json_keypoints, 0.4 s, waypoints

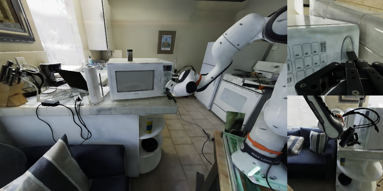R 568 -239 627, 62 -62 -48, -34 34 -88, 2. Camera 323 587 982, 45 -79 -41, -86 -50 2
{"arm": {"points": [494.1, -164.8, 685.0, 572.0, -243.0, 636.8, 564.6, -235.7, 617.8]}}

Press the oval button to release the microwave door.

{"arm": {"points": [510.1, -179.6, 680.8, 587.9, -258.3, 633.1, 580.6, -251.0, 614.0]}}
